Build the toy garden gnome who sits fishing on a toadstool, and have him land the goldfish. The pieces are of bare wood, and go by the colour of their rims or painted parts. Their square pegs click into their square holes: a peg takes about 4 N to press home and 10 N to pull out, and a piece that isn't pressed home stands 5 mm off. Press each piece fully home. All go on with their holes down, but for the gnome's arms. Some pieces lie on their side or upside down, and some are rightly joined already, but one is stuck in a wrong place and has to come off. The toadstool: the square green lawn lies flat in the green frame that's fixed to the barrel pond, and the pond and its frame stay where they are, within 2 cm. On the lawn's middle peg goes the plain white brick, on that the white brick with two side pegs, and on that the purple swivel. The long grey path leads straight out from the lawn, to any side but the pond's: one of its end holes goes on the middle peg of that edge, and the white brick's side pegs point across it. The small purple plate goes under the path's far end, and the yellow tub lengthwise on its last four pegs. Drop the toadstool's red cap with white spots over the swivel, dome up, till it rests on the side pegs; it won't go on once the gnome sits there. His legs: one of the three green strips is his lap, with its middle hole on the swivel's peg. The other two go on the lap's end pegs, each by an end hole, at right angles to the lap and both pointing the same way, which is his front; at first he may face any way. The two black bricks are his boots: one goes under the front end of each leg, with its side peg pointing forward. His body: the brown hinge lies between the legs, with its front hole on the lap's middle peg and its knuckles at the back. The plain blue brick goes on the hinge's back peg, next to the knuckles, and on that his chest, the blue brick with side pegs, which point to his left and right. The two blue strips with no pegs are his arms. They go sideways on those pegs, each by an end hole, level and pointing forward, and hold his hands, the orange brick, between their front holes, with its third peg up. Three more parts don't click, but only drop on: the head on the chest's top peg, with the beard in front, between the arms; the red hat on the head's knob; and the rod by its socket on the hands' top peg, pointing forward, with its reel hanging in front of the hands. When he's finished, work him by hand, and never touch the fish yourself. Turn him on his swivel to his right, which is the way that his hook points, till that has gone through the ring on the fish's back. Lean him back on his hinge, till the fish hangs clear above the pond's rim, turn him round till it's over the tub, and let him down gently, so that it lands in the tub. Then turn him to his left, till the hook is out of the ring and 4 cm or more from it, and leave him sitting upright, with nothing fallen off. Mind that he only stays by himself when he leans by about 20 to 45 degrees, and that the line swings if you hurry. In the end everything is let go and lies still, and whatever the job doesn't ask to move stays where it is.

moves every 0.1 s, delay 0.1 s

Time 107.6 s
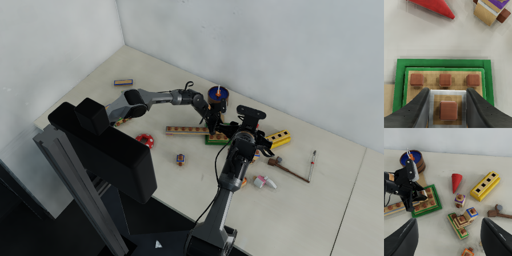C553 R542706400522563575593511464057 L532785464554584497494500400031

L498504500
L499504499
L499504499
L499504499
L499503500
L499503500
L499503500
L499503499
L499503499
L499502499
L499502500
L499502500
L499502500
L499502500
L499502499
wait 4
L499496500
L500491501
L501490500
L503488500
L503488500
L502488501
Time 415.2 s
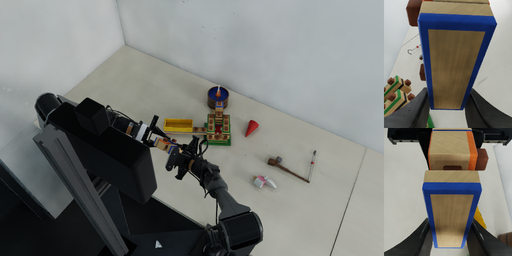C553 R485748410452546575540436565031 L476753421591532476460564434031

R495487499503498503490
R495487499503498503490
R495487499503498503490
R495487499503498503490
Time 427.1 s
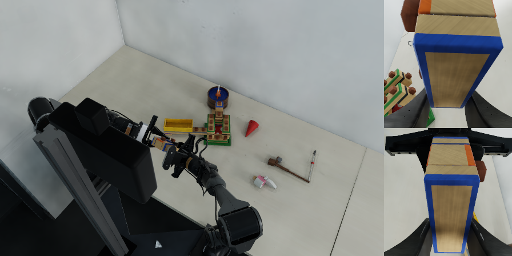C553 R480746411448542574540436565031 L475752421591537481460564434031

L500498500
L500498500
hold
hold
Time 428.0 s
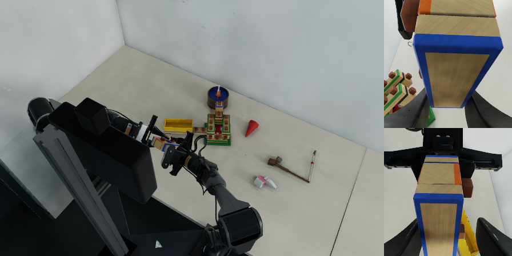C553 R478742412444538574540434564049 L475752421591537481460565435031

R507512499496503497500 L501498500
R507512499497503497500 L501498500
R511507492497502497500 L501498500
R515501484498502497500 L501498499
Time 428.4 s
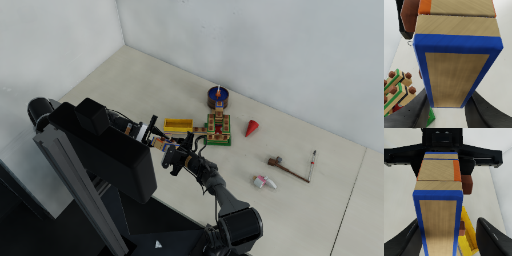C553 R479743412446539574540435564049 L475752421591538481460564435031

R520495478498502499500 L501498499
R523493475498503500500 L501498500
R524498480497506505509 L511489507503499495490
R521504483496508509509 L521479514506497490490
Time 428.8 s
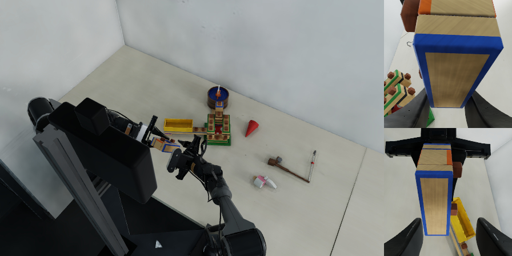C553 R486739406449539577542434562051 L475752421591538481459565435031

R521508487496509511505 L529471519509497487490
R517506493496509513500 L533466524510495485490
R513504497496508516500 L533466526511494485490
R509502500497508516500 L531468526511493486490
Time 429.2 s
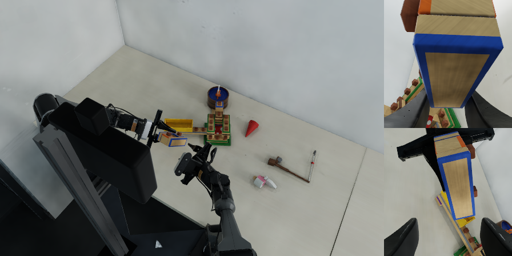C553 R493740402453536581556441559057 L483746426595529486469574441031

R509500502498507516500 L530468527511492486490
R509499505499507516500 L530469528511491487490
R509498506499507515500 L529471527511492488490
R510497508500508516500 L529471529512490488490
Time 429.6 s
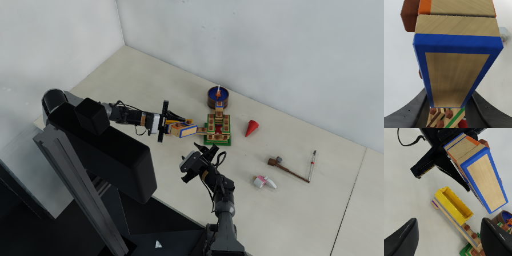C553 R497739403455528585571453553057 L492739434598518497483584449031

R512497511500509516500 L529472531512489488490
R512498511500508515500 L525474528511490489490
R516497514501509515500 L525475530512488490490
R519497516502510516500 L526475532513487490490
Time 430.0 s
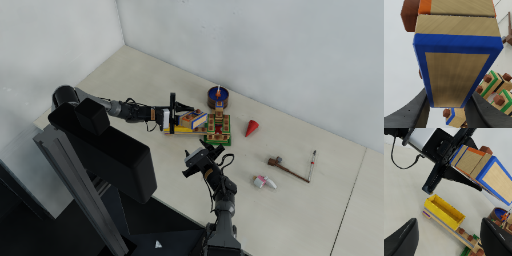C553 R501736407460519590583465544057 L501734443599509509495591460031

R517498514502509513500 L522477527511488491490
R522498516503511513500 L522479530511486493490
R528498520503513514500 L524481532512484493490
R523499516502510511500 L519484526510488494490
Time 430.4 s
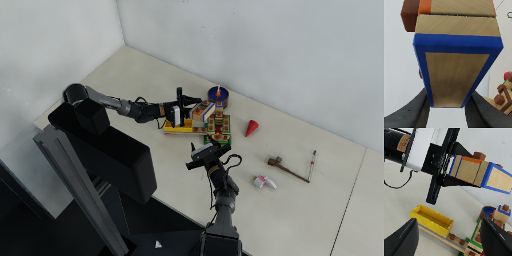C553 R507734412469511594592477533057 L509731452597503523504596472031

R527500517502512511500 L517489527510486496490
R532501519503514511500 L518491528511485498490
R528501517503512509500 L516490524510487498490
R532503518503514508500 L514494524509486499490
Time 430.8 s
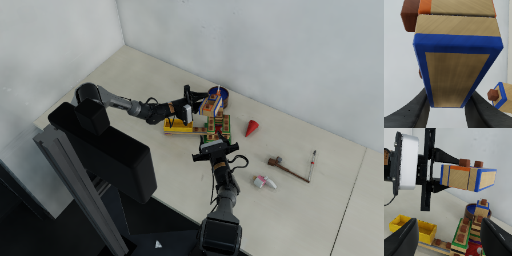C553 R516734417481506598598489519057 L515732461593500537506599484031

R535505519502515507500 L514499524509485500490
R534505518502515506500 L513500522509486500490
R534510519501515506500 L510505520508487501490
R533514519500515505500 L508507518507488501490
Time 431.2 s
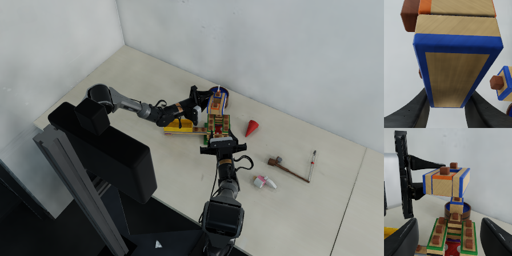C553 R526736423497505600600498503057 L520737468587501550502600494031

R531516519499514504500 L507507516506489501490
R522511514500510502500 L505501512505492499490
R514512513499507501500 L503496507503495497490
R508513512499505500500 L502492504502498496490
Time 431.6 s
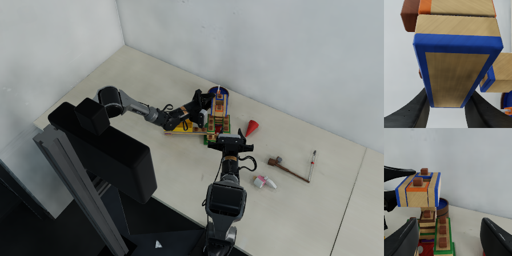C553 R535741428511507599599503488057 L521744472581503558497600499031

R506514512498504500500 L502491503502499495490
R505512511498503500500 L502490502502499495490
R504510509 L501490502502499495490
R503508508499502499500 L501490502501500495490
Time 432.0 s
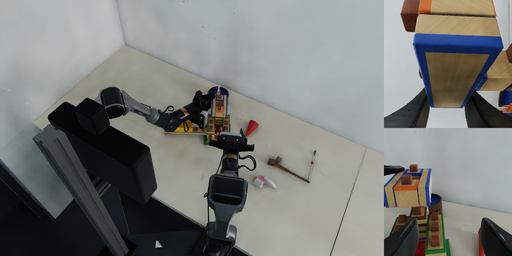C553 R538745431516510598599504484057 L521745473580503560497600499031

R502508507 L502490501501500496490
R502508507499502499500 L501491501501500496490
R502508507 L501492501501500496490
R502507506 L501493501501500496490
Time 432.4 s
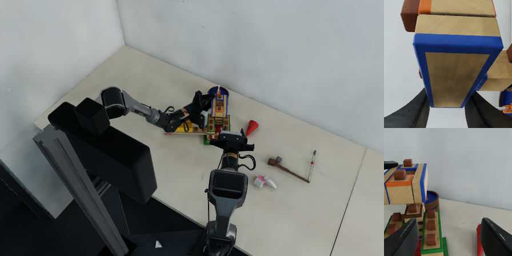C553 R539747433518511598598504482057 L521746473580502560498600499031

R501504504 L502492501501500497490
R500502502 L502492501
R499501502 L502492500
R499501502 L502492500
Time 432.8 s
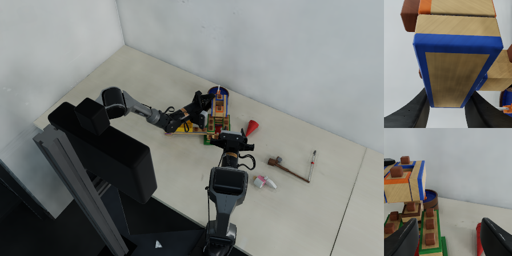C553 R539748434518512598598504481057 L521746473580501560499600499031

R499501501 L502492500
L501493500
L501493500
L501494500
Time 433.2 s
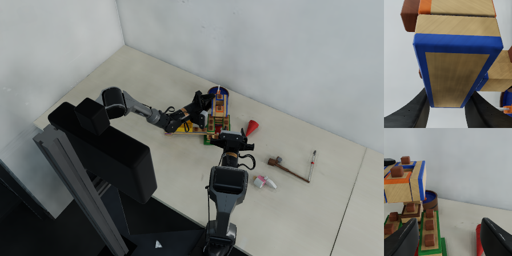C553 R539748435518511598598503481057 L522745473580501560499600500031

L501494500
L500496500
L499497500
hold
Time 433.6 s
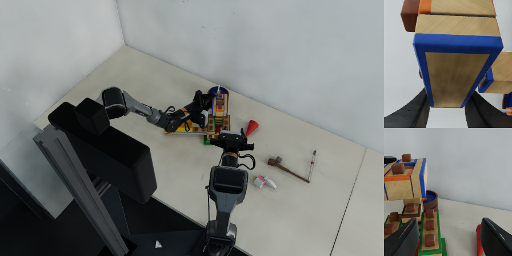C553 R539748435518511598598503481057 L522744473580500560500600500031

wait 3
L500501500
L500502500
L500504500
L500506500
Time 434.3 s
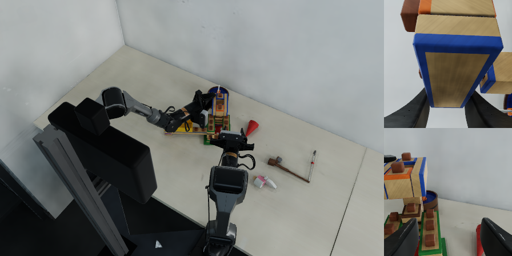C553 R539748435518511598598503481057 L522744473580499560501600500031

L500508500
L500510500
L500511500
L500512500
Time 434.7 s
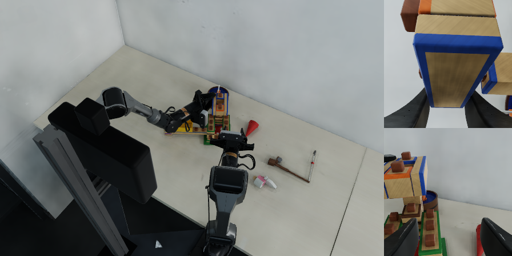C553 R539748435518511598598503481057 L522744473580498560502600501031

L500511500
L499510500
L499509500
L499508500
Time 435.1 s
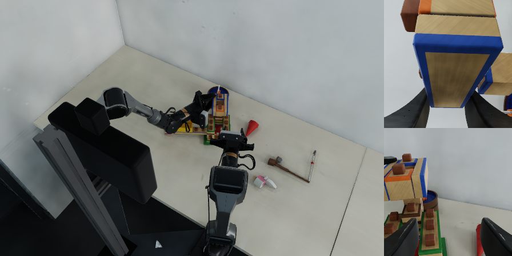C553 R539749435518511598598503481057 L522745473580498560502600501031

L499508500
L499509500
L499508500
L500506500
L500503500
L500503500
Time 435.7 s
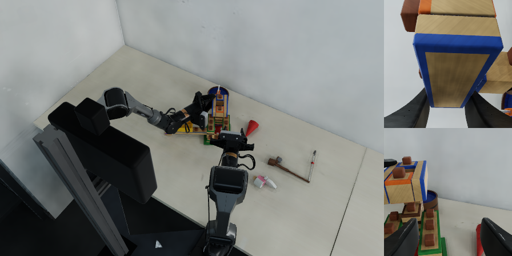C553 R539749435518511598598503481057 L522746473580498560501600501031

L500502500
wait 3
L501504500499500501490
L501507500499500502490
L500513500498500503490
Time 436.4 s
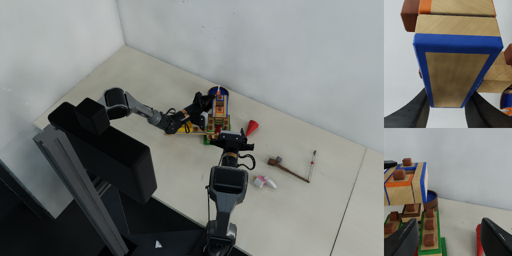C553 R539749435518511598598503481057 L522747473580499560501600500031

L500517500498501505490
L500520499497501506490
L500524499497501507490
L500524499497500505490
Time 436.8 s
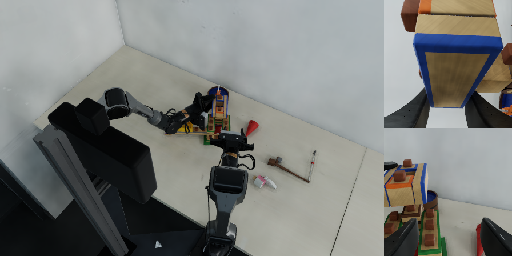C553 R539749435518511598598503481057 L522747473580499560501600500031

L500523499498500503490
L500520499497501506490
L500519499495501510490
L499520499497501510490
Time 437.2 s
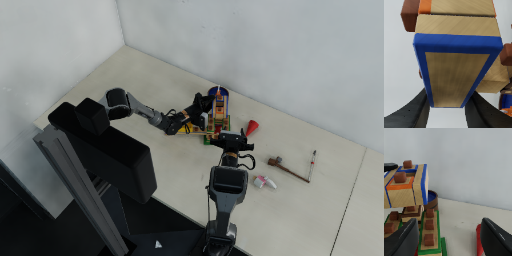C553 R539749435518511598598503481057 L522748473580498560502600500031

L499521498499500508490
L500520498498500506490
L500520499495501504490
L500521498496501505490
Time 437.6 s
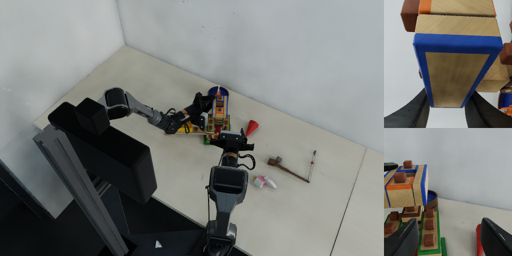C553 R539749435518511598598503481057 L522748473580500560500600500031

L500521498497500506490
L500511499500500504490
L500500500501500501490
hold
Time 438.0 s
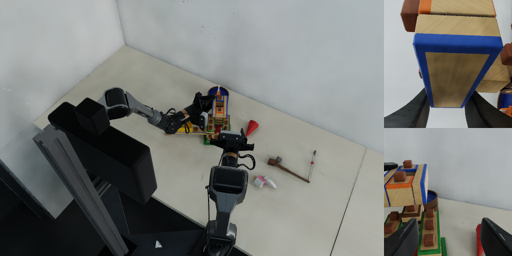C553 R539749435518511598598503481057 L522747473580500560501600499031

L501504500
L501504500
L500505500
L500505500
L501504500
L501504500
L500504500
L500504500
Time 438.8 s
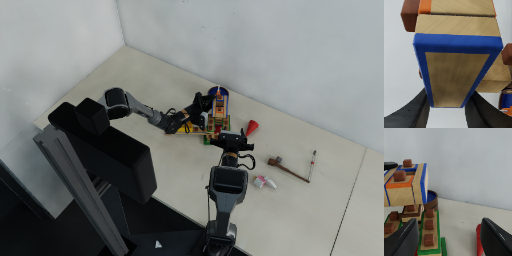C553 R539749435518511598598503481057 L522747473580499560501600500031

L500504500
L500504500
L500503500
L500503500
L500503500
L500503500
L500502500
L500502500
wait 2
L500511500499501503490
L500520501498501505490
L499528500496501508490
L498536498495501510490
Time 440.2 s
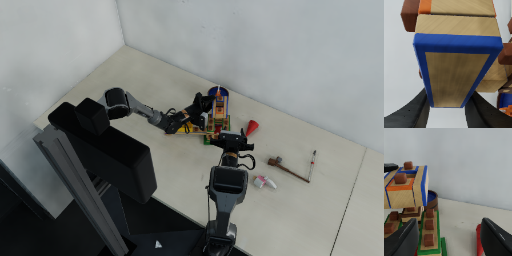C553 R539749435518511598598503481057 L522748473580500559499600500031

L497540497494501511490
L496545497494501513490
L496544497494501512490
L496543497494501512490
L496543497494501512490
L496543497494501512490
L497532498496501509490
L499521499498501506490
L499514499499501504490
L500507499499501502490
L500503499500500500490
L500499500501500499490
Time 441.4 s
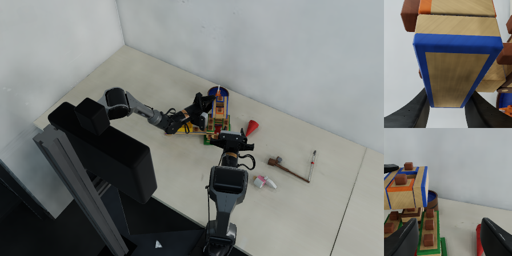C553 R539749435518511598598503481057 L522748473581501559499600500031

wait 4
R511499492498505506500 L501501500500503500490
R522498484496510512500 L503502501500506500490
R529501481494513517518 L505502501500512500490
R532505482493515520518 L506502501500516501490
R530508484492514521509 L507502501500518501490
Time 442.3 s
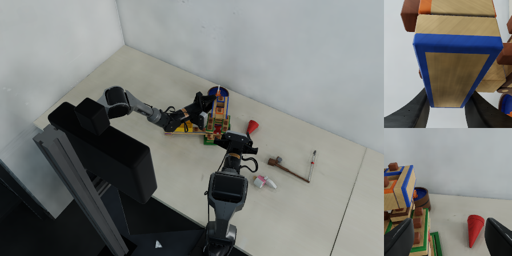C553 R544749431526518595595512472069 L523748474585500552499600501031

R529508486493514520500 L507502501500518501490
R528507487494514520500 L508502500500519501490
R526507487494514520500 L508502500500519501490
R524507487494515520500 L508502499500519501490
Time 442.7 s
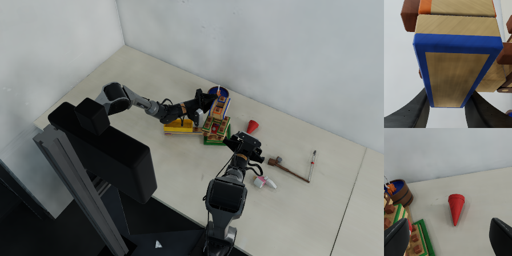C553 R553753426534534588585528456074 L525748474594500534500600501031

R522507487495515520500 L509502498500519501490
R521507486495515519500 L508501497501519501490
R520507486495515519500 L508501496501519501490
R518506485495515519500 L508502496500519501490
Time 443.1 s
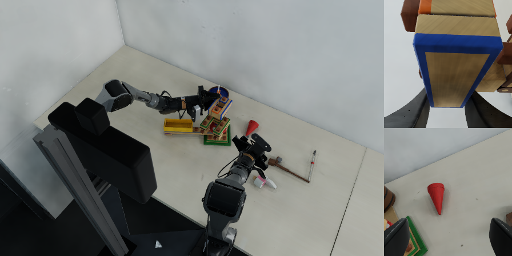C553 R560757421539548578569541440074 L528748474599501514499600501031

R517506485496515519500 L507502496500519501490
R515506485496515519500 L507502495501520501490
R514506485496515519500 L507502494501520501490
R512505485496515519500 L505502495501516501490
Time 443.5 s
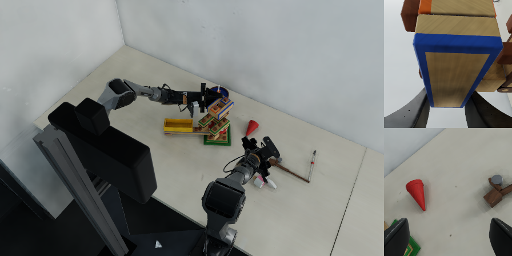C553 R565761416540561568548550427074 L530748474600501493499600501031

R510505485495515519500 L504502495500513501490
R509505485495516519500 L502502496500508500514
R509506484494516518500 L501501497500505500508
R509508483493516518500 L490501500501502500506
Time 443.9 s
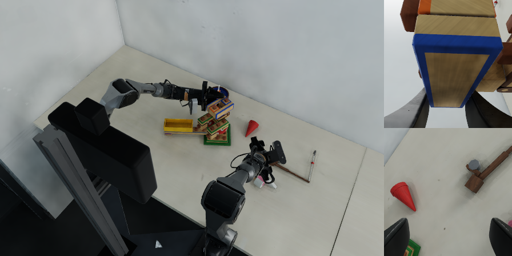C553 R567762412536572559524554419074 L531749474598501481499600501036

R507509483493516518500 L479498502
R505507485494515518500 L467500504501500501500
R504506486495514517500 L458501506501499502500
R503505489496511514500 L461502505501499503500
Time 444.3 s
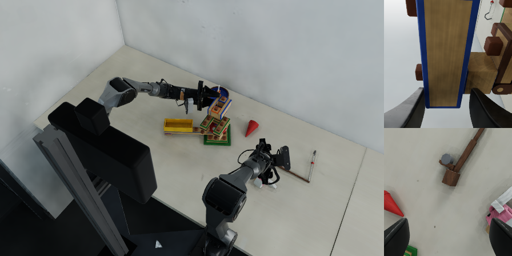C553 R569765407530582548500550414074 L525750475598502482498600501040

R502504489496511514500 L462497496502498503519
R502504489495512514500 L461492489502497503519
R502503490496511513500 L467489486502498502510
R501503490496511513500 L472479479504499499500
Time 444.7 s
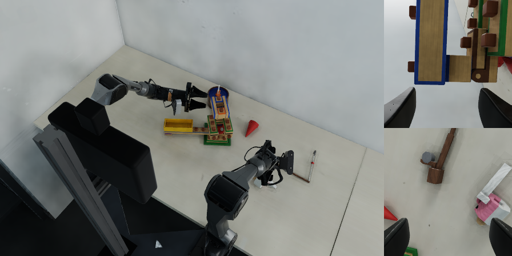C553 R570766404523588541483545412074 L512753474598509485491600500057

R501503490496511513500 L474473472505500497500
R501503491495511513500 L476473470505500496500
R501503490495511513500 L478475466505500496500
R500503490495512514500 L480476463505500496500
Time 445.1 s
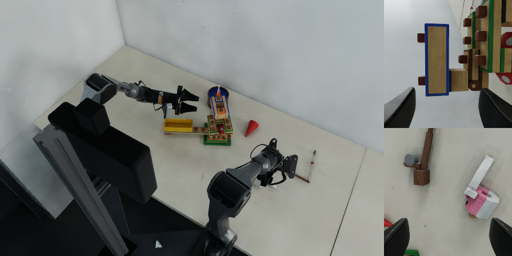C553 R570767401515592535468538413074 L503749467598512487488599504057

R500502491495511513500 L482477462505501496500
R500502491495511514500 L482480460506501497500
R500502491495511514500 L482483460506500498500
R500503491495511514500 L483486461506500499500
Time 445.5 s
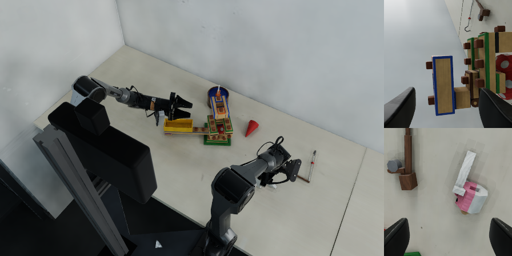C553 R570768399506595529454529416074 L497747455598514487487599509057

R499504492494511514500 L483489461507501499500
R500504493494511514500 L482491461508501499500
R500504493494511513500 L483492462508501499500
R500507494494511514500 L483494461508502499500
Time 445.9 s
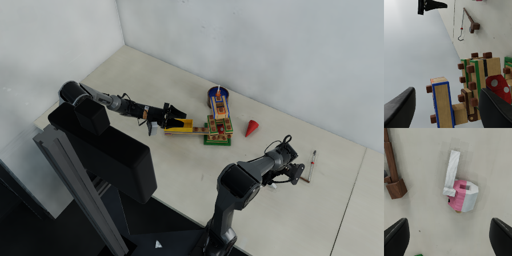C553 R571769398497597524442517421074 L490747442597519487483597516057

R501511496494511514500 L483495461508503499500
R502512497494510514500 L483496462508503499500
R500514499495507510500 L483497462509504499500
R498514500497504507500 L485497464509505499500
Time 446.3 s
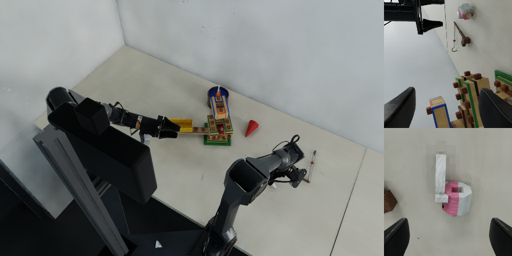C553 R571773397486597519432505426074 L484749429596525486480595525057

R497514501498502504500 L487496468509505498500
R498511501 L490494474507504497500
R498507500 L495491478506504497500
R498504499 L500489481504504496500
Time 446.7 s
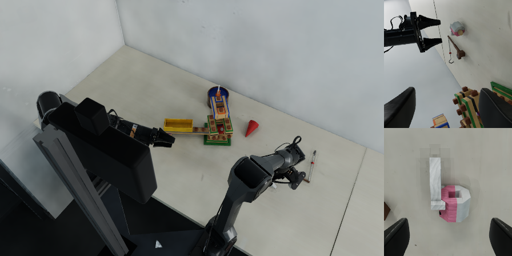C553 R571777398482597517431500428074 L480752419594529483478591536057

R498502499 L502487483504505496500
R498502499 L502487485503504495500
R497502499 L502486487503504495500
R497502499 L503486488502503495500
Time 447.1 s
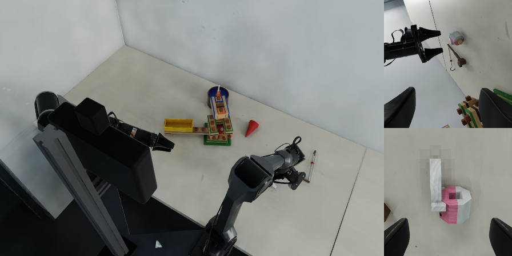C553 R571777398483597517431500428074 L480752414593531480479589541057

R498501499 L503486489502503495500
L503485489502503495500
L503484491502503494500
L504484494501502494500
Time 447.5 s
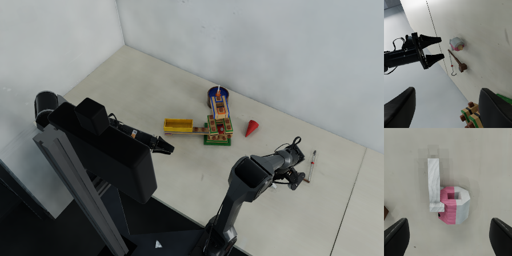C553 R571778397482597517430500428074 L479753411592533478480587544057

L504483496500501494500
L504483497499501494500
L504483498499501494500
L504483498499500494500
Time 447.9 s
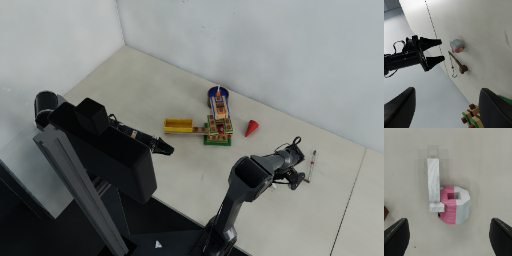C553 R571778397482597517430500428074 L479753410592533477480587545057

L504483498499500494500
L503485498499501495500
L502490499500501496500
L501494498
